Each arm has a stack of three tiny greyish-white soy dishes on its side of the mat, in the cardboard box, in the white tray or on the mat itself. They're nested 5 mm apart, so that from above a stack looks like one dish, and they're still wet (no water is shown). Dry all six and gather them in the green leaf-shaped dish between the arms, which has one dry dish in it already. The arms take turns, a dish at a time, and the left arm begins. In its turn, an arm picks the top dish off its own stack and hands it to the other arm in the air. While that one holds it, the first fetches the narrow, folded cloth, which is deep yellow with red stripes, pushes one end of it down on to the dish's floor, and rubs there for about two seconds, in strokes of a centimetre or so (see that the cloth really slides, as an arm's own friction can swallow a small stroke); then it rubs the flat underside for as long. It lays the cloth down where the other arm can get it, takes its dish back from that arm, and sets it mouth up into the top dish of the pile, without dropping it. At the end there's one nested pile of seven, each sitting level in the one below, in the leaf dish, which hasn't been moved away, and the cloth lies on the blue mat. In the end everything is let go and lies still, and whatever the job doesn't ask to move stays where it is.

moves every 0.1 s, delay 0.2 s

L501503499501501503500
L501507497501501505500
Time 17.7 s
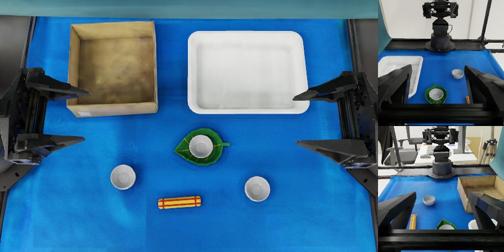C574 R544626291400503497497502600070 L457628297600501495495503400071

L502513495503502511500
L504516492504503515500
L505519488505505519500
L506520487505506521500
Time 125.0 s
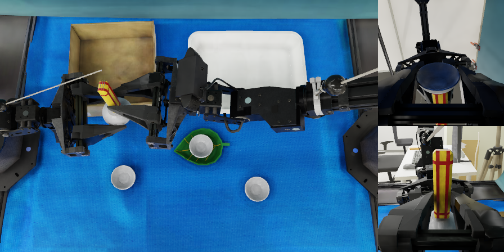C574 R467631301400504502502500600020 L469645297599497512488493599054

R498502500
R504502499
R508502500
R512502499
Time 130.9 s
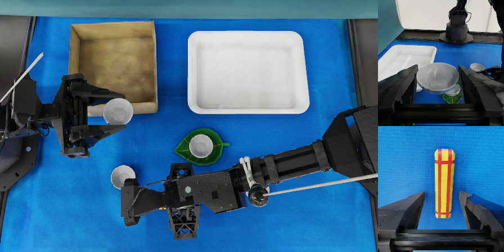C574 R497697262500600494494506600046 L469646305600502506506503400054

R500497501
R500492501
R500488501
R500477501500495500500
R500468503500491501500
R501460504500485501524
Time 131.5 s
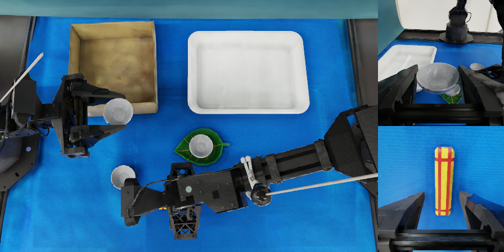C574 R497695262501600494493506600046 L469646305600502506506503400054

R501458507500482501524
R501458508500480501514
R501458509500479501500
R503459510500479501500
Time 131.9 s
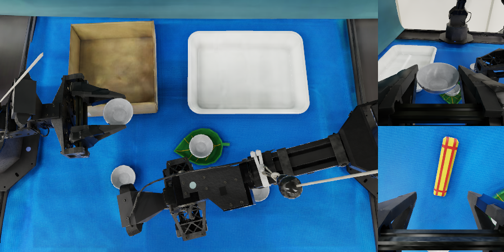C574 R498684262502600495473506596069 L469646305600502506506503400054

R503459510500479501500
R502459510500478501500
R503460510500478501500
R503460510500479501500
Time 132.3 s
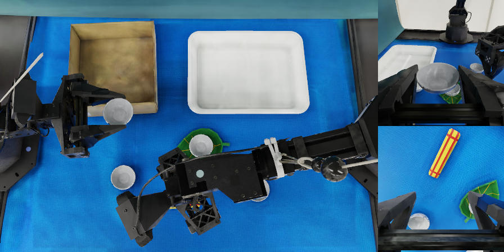C574 R500670265503600496448505585070 L469646305600502506506503400054

R503459510500479501500
R502463514500479500500
R502466517500479500500
R501472525500479500500 L504499499
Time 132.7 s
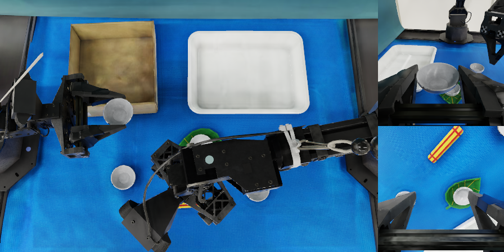C574 R502657267504600497426505567070 L469646305600502506506503400054

R500476531500479500500 L508499498500501500490
R500480534500480500500 L522499493500503500490
R500483534500482500500 L535496491500504499490
R499487525500487500500 L532495491499504499490
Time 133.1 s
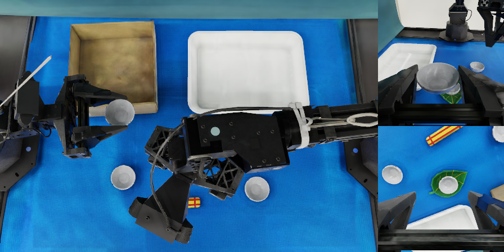C574 R502648275505600499410505543070 L470647305600504505505503400054

R499489521499488500500 L533495490499504499490
R500490519499487500500 L537495489499504498490
R500491522499486500500 L542495487499504498490
R500494516500492500500 L529494491499503498490
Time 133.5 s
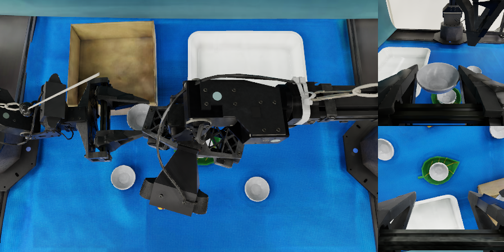C574 R502643283505600500403505525070 L482648302600504501501504400054

R500498512500493500500 L526494492
R500500507499492500500 L526493493500502498490
R500501507499492500500 L527494491
R500502508499494500500 L524493493
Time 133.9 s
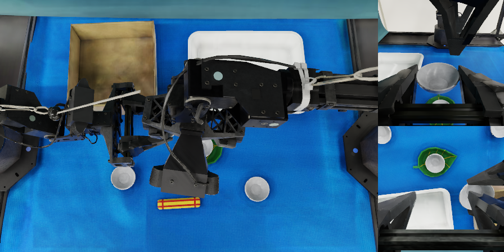C574 R502642288505600501401504512070 L492648299600504498498503400054

R501502507500496499500 L518494495500501499490
R501507504500497499500 L515493495
R501510502499497499500 L513494496
R501512502 L512492497500501498490
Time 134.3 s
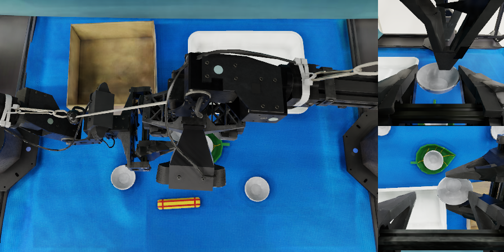C574 R502642290504600501400504505070 L500648297600504496496503400054

R502512502 L511492496
R502510503500499499500 L509493497
R502511502 L505493498
R502511503 L503492499
